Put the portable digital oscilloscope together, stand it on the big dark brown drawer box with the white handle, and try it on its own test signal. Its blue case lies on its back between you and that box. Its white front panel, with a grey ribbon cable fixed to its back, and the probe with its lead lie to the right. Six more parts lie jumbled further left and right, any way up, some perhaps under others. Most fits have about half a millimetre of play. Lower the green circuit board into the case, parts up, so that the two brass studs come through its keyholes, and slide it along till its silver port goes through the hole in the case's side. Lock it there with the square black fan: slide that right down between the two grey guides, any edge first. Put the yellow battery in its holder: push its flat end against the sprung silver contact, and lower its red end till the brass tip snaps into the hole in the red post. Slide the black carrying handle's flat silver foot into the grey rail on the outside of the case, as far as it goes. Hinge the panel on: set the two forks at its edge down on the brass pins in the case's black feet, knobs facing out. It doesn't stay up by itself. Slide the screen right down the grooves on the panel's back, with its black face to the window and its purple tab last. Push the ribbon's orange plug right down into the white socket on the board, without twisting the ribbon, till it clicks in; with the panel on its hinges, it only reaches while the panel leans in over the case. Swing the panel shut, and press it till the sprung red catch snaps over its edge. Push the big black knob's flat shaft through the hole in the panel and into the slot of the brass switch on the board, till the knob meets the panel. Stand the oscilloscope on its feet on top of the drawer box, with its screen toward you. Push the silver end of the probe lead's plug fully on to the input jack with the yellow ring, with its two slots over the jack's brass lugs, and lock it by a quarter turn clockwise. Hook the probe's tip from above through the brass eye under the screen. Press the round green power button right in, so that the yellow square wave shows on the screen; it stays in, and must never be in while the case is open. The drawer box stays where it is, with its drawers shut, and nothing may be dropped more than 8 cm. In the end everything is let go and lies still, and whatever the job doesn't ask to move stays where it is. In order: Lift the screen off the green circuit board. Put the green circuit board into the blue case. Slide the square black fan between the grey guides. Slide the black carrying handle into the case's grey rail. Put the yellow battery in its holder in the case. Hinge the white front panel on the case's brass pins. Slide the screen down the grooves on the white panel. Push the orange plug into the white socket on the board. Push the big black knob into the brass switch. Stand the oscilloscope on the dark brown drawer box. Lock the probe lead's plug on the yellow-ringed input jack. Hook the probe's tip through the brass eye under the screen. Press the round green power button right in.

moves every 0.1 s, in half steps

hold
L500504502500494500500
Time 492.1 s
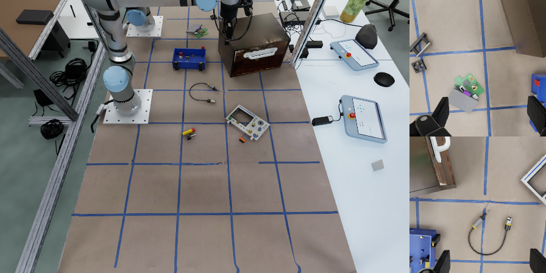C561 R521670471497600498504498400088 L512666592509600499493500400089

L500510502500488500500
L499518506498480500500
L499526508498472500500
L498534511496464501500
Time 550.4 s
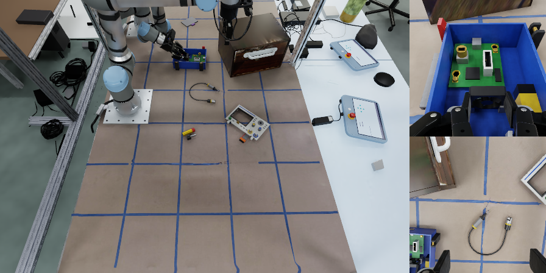C561 R521670471497600498504498400088 L467744530579562494493499400042

L502508498
L502506498
hold
hold
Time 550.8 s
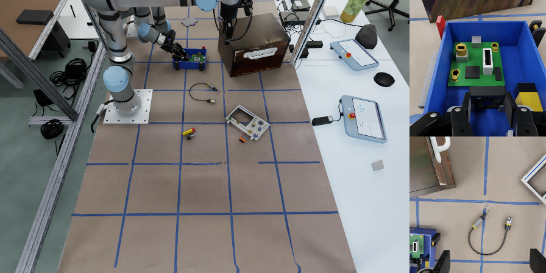C561 R521670471497600498504498400088 L467745530578562494493499400042

hold
hold
hold
L500500500500500502514
L500500500500500502509
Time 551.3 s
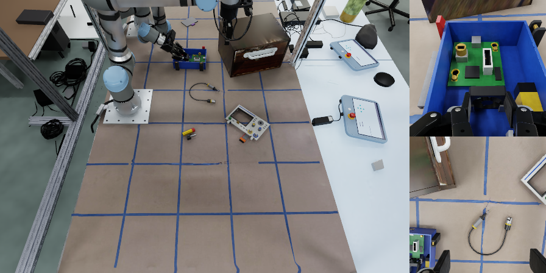C561 R521670471497600498504498400088 L467745530578562494493499400042

L500500500500500502509
L500498500500500500509
L500478502500500500506
L500460502
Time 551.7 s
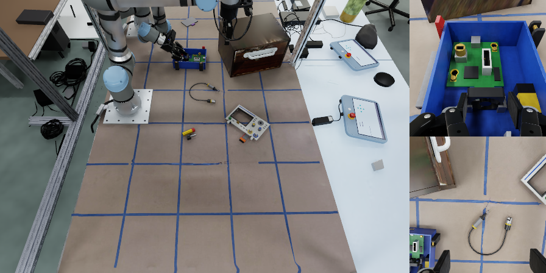C561 R521670471497600498504498400088 L467744530578562494493499400051

L500416502
L498380502
L498350502
L498330502
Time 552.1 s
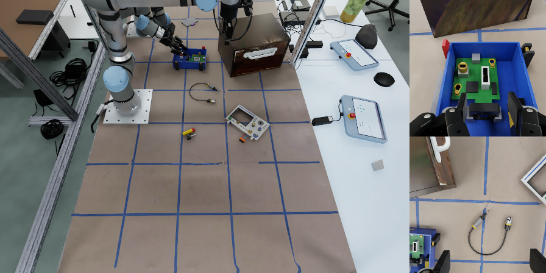C561 R521670471497600498504498400088 L468732530578562494493499400051

L496366503
L496406503
L496446501
L498474500
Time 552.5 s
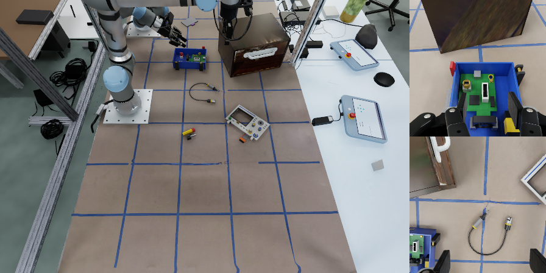C561 R521670471497600498504498400088 L467719530578562494493499400051

L498488500
L500494500
hold
hold
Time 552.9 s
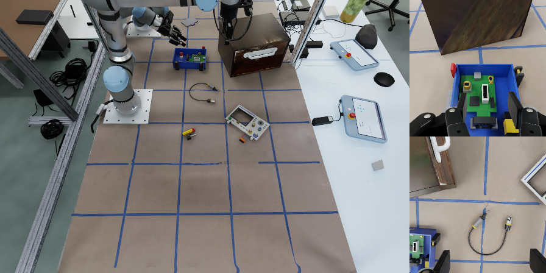C561 R521670471497600498504498400088 L467717530578562494493499400051

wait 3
L505462507
L511424517
L525394543
L539378567
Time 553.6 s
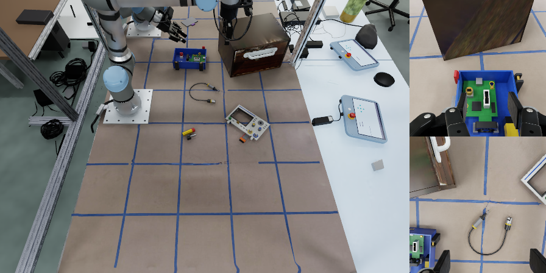C561 R521670471497600498504498400088 L469710532578562494493500400051

L550374585
L556374598
L543406580
L530436558
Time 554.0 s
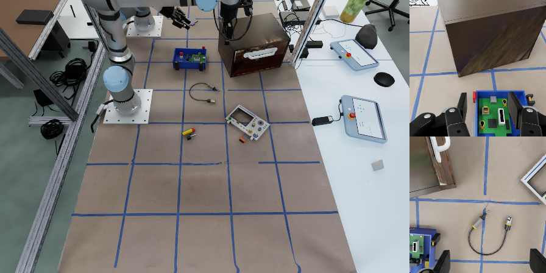C561 R521670471497600498504498400088 L475696542578562494493499400051

L516466534
L507484519
L501496508
hold
